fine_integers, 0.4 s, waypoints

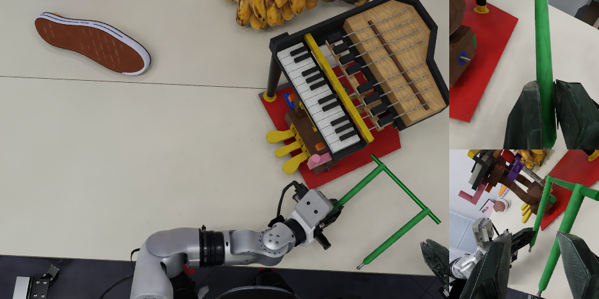R 162 -315 147, 86 49 -15, 19 -58 -79, 38. L 252 -185 64, 48 -82 -32, -80 -56 22, 12. Camera 87 38 933, 31 0 -95, -2 -100 0
16161,-31467,14732,-18517,3876,-12179,3803,25193,-18488,6387,19420,-8323,12140,1210

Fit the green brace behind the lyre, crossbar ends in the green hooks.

15893,-30311,13312,-18337,4357,-11798,3844,25599,-17620,7324,18221,-8266,12464,0
